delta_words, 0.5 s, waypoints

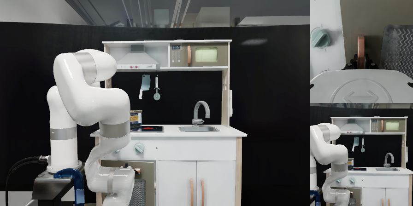R -117 342 875, 3 0 100, 1 100 0, 12. Camera 450, 0 4 100, 100 1 0

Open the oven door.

R left 15 near 26 ccw 1 close 5
